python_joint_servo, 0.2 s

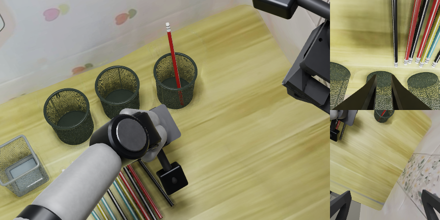R joints -105 54 -79 -105 106 71 12, 397 -150 412, 31 1 -95, 62 -76 20, 89. L joints -54 24 -73 -78 -59 -19 -57, 503 46 75, 31 5 -95, -19 98 -1, 18. Camera 189 111 872, 40 -14 -90, -33 -94 0
right.servo_j([-1.839, 0.934, -1.386, -1.835, 1.855, 1.234, 0.214])
right.gripper.move(0.089)
left.servo_j([-0.948, 0.414, -1.269, -1.368, -1.024, -0.324, -0.994])
left.gripper.move(0.018)

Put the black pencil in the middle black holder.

right.servo_j([-1.836, 0.943, -1.388, -1.844, 1.847, 1.230, 0.211])
right.gripper.move(0.090)
left.servo_j([-0.923, 0.386, -1.220, -1.264, -0.957, -0.424, -1.006])
left.gripper.move(0.019)
